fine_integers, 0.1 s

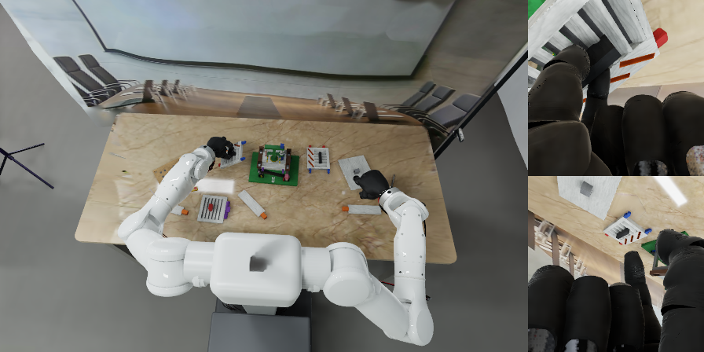R 377 -363 212, 9 45 -89, -97 -16 -18, 24, tips 8 -129 187, 11 -163 188, -3 -130 114, 11 -124 105, 25 -126 96. L 569 158 114, -1 -57 -82, 100 4 -4, 11, tips -7 147 196, -10 154 183, -25 138 99, -4 131 97, 12 130 94. Camera -166 -34 1308, 47 3 -88, 5 -100 -1
37725,-36316,21206,-20957,17121,3010,2430,821,-12874,18733,1058,-16287,18793,-336,-13031,11407,1110,-12391,10524,2497,-12648,9644,56900,15793,11390,18403,19341,-6154,1054,-735,14655,19642,-980,15434,18329,-2465,13817,9879,-383,13050,9737,1170,12957,9368

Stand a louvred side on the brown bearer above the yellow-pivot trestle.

37731,-36321,21227,-20962,17125,3016,2707,907,-12951,18680,1068,-16267,18782,-337,-13031,11406,1110,-12392,10523,2490,-12650,9636,56782,13999,12971,17473,18132,-7472,0,-747,14656,19645,-984,15445,18335,-2466,13818,9879,-383,13050,9736,1169,12957,9367
